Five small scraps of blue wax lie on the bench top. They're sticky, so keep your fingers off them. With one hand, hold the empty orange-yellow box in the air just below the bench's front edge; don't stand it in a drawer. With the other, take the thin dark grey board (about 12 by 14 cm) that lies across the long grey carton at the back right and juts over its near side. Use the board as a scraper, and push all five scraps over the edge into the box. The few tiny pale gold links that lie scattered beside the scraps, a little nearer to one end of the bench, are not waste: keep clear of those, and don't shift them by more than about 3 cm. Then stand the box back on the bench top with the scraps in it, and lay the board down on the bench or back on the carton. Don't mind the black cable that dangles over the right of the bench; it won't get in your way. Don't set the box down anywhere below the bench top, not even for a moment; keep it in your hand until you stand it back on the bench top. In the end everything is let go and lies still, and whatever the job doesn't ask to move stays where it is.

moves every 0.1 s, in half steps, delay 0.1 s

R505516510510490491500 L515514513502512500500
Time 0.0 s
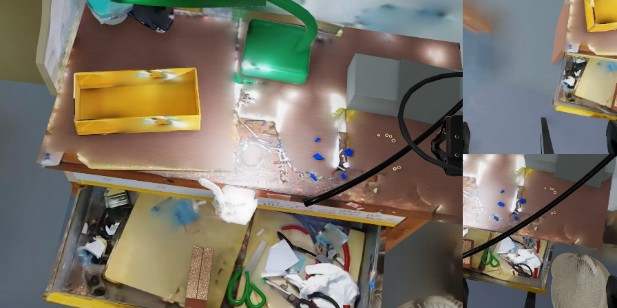C564 R590635318495589545600501509098 L415635306498588548600499505098

R511530521519480483500 L527530527504524498500
R514538529527472477492 L542542540504534496493
R516528539537466472492 L551538545508540496493
R521520547542466470491 L553532551512542495493
R523518551544464468495 L553536553512544493500
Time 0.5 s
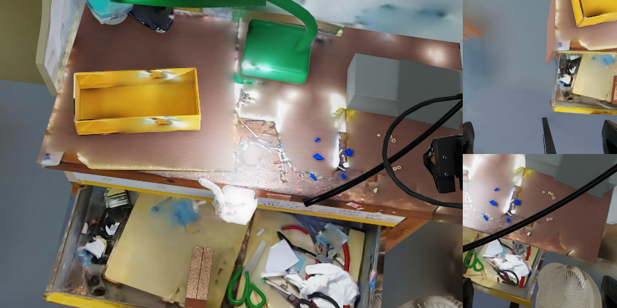C564 R591646320498585553597489522089 L421643311507588548599499489091

R519516555546462467493 L553538555512544493494
R517514557546460469500 L555538555512544493495
R515514555546460469494 L557538553514546493494
R513510555546458469500 L557536553514546493500
R511508555548458467493 L557536551512546493494
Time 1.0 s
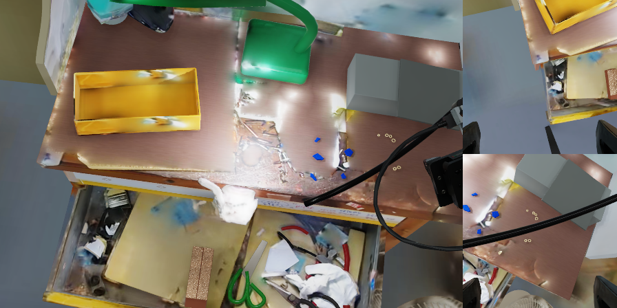C564 R596657326499574568587468537079 L429653320521586547594497465082

R509504556548458467495 L557536553512546493495
R509504554548458467493 L557538551512546491494
R509502554550456467500 L559538547512546491500
R509504552550456467494 L559538545512546491494
R507508552548456467500 L561538545512546491500
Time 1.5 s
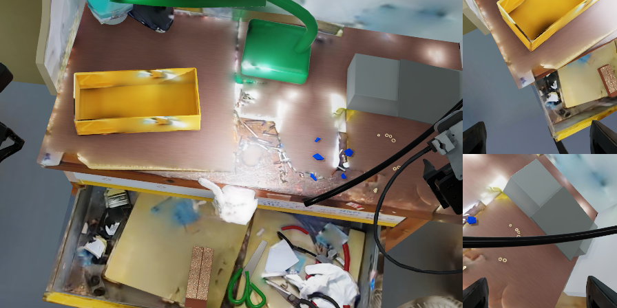C564 R599666333494559581571446545068 L437662329534584543582497443073

R505508550548456467493 L561538545512546491494
R505504550548456465495 L560540543509546489500
R505504548548456465493 L560536543511546489494
R504504546550456465500 L561530545511546489500
R504506542550456465493 L561522549515546489494
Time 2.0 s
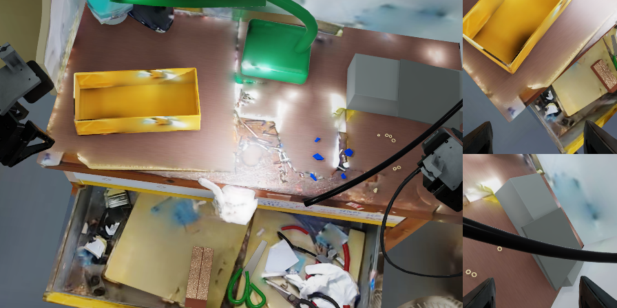C564 R602676341483544588550427546058 L446673336546582534565495424064

R502506538550456463500 L561518549515546489500
R502504538550456463494 L561522545513546489494
R502504536550456463500 L560526543511546489500
R502506532550456463493 L562528541511546489494
R504504534550458463495 L562528537509546487500
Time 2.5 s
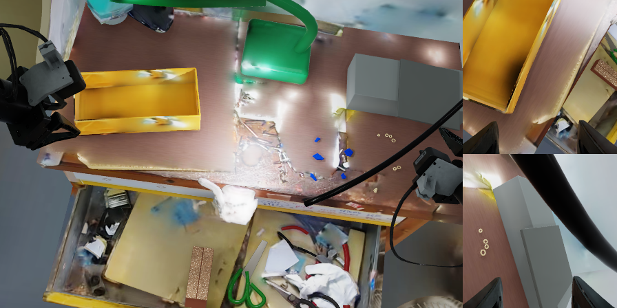C564 R604686347468530590528412539047 L454681346555579526544499410055

R501484526542468470500 L547514521507536490500
R501484524541470472500 L543512516505532490500
R501488520537470474500 L541512510503530490500
R505504520531472476500 L543514514501530488500
R501506510521480485500 L536514504497524490500
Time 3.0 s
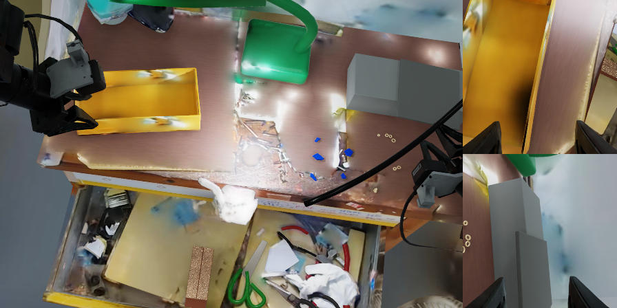C564 R606689353457517589508403523045 L460686353560577520527504404053

R498502506519482487491 L532512496495522490492
R498502506517482487491 L530506494495520490492
R502506508515484489500 L530504498497518490500
R502508506511486489500 L530508496495518490500
R500510504510486491500 L530510494495516490500
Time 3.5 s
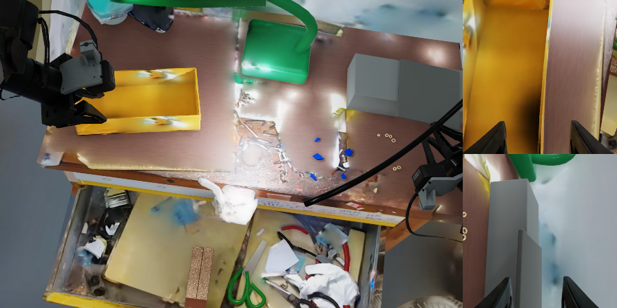C564 R606690354451513586500401514037 L463689356562577516518505402046

R502512504510488491500 L528508496495516490500
R502514504510488493500 L528508494493516490500
R502512500508490496500 L526504493493512490500
R500506498506492498500 L521502489493510490500
R500502498504494498500 L519498485493508490500
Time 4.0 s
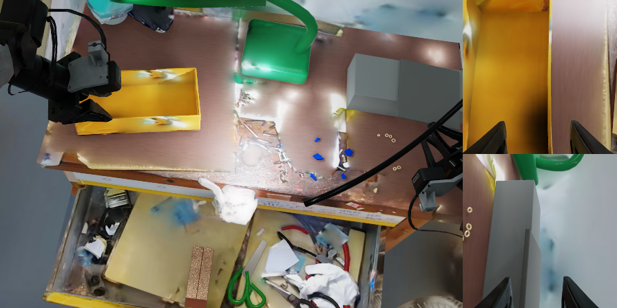C564 R606692355447511584495401509037 L465691358563576513513506401046

L517498485493506490500
R502504498 L517498487493506490500
R502504498 L517498487491506490500
R502504498 L517498487491506490500
R502504500 L517498487491504490500
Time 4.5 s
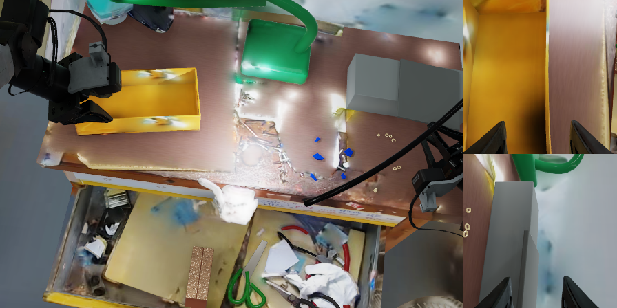C564 R606691355446510584494401508037 L465691358563576512512506401046

R502504500 L517498487493504490500
R502504500 L517500485493504490500
R502504498 L517500485491504490500
R502506498 L517500485491504490500
R502506498 L517500483491504490500
R502506498 L517500485491504490500
R502506498 L517500485491504490500
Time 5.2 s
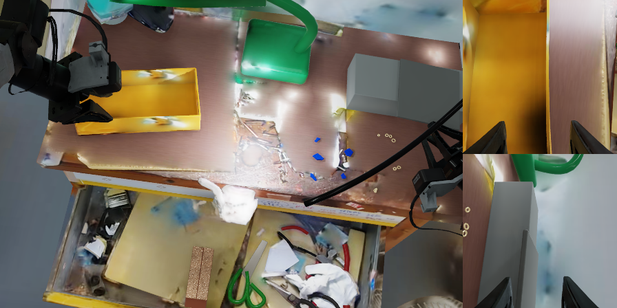C564 R606691355446510584494400508037 L465691358563576512512506401046

R502506498 L517500485491504490500
R502506500 L517500485491504490500
R502506500 L517500485491504490500
R500504500 L513500487494504492500
L511502487494504492500
L511502489494504494500
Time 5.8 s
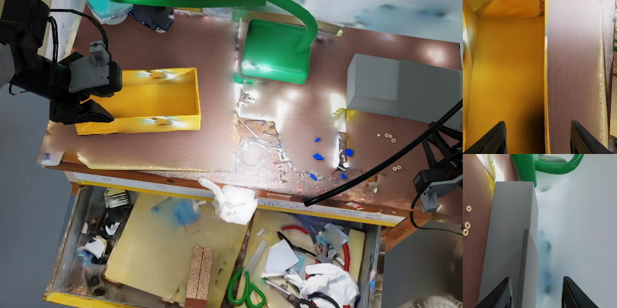C564 R607691355446510583494400508037 L466690357565575512511506401046

R500504498 L511502489494504494500
L509504489494502494500
L509502489494502494500
R500504498 L509502489494502494500
L509502489494502494500
R505508524 L512528491494502494500
R509514548 L512552493494502494500
R509514560 L510568493494502496500
R507512558 L508572498496502496500
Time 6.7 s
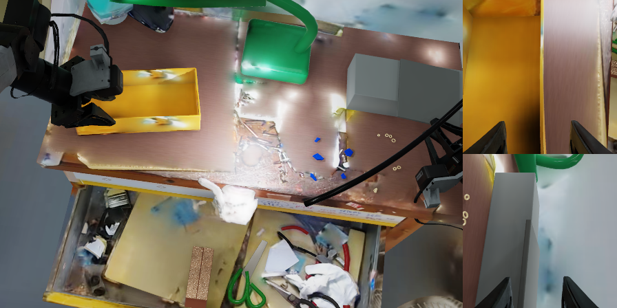C564 R610693360446509583493400506037 L466695356566575509511503401046

R501508548494502504500 L508556502
R500506542494502504500 L508542504
R498506528494504504500 L508524502
R495506518494504504500 L508516500
R493508510494502504464 L508510496498500496460
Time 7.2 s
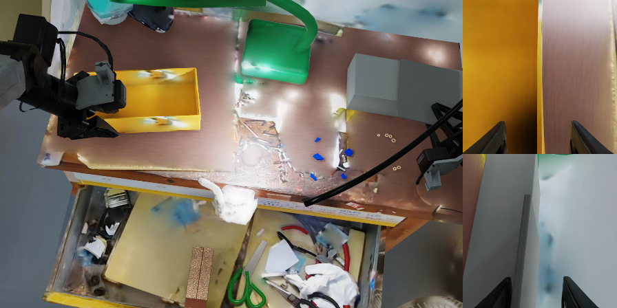C564 R611693367445509583493400506037 L467702357566575510511504401046

R494506508494502504464 L508510494496500496460
R494504508496502504487 L506510492496500496476
R494504508 L506508494
R494504506 L506508494
R494504508 L506508494
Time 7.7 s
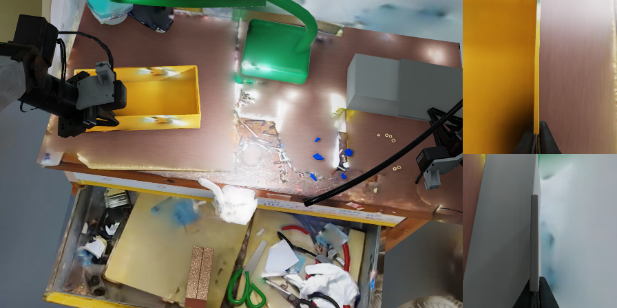C564 R611693367445509583493400507003 L467703357566575510511504401003

R492504506 L506510494
R486480503492502502498 L507486490
R478454497488502503498 L509462485
R463432490480502505498 L521444477496502498498
R451418485474500503498 L532426470498504498498
R453428487476500501498 L540420468
